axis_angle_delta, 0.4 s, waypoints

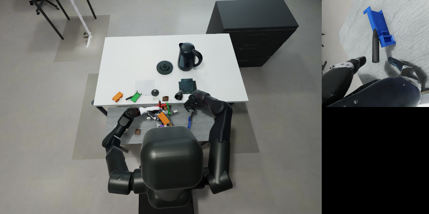R 463 -206 9, -51 -39 -76, 51 58 -64, 38, tips 0 97 168, -4 156 182, -10 98 117, -31 99 119, -48 100 120. L 374 20 135, -76 -64 -11, 64 -76 2, 39, tips -7 108 159, -6 171 168, 8 110 110, 33 113 109, 41 114 111. Camera 40 24 1092, 40 1 -92, -2 -100 -2

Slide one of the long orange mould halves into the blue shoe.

right position: -0.8 -0.7 -1.2; rotation: -0.64 -0.59 -0.50 0.9; gripper: 3.8; thumb: 0.0 0.1 0.0; index: 0.0 -0.1 0.0
left position: 0.0 0.0 0.0; rotation: -0.69 -0.02 0.72 0.1; gripper: 0.0; thumb: 0.0 0.0 0.0; index: 0.0 0.0 0.0
